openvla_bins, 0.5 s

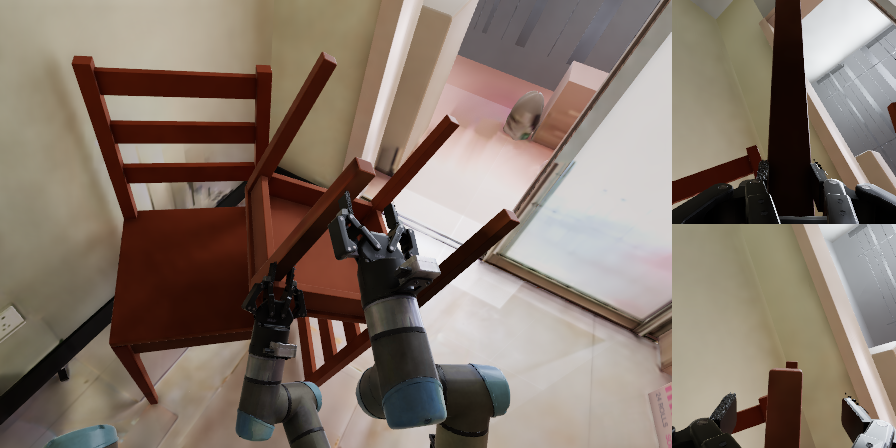R 49 -35 643, -15 -86 48, 84 14 52, 84. L -113 98 846, 15 -97 19, 84 23 49, 37. Camera 1447, 16 -66 -74

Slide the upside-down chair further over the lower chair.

136 127 116 129 127 127 245 128 128 128 128 128 128 86
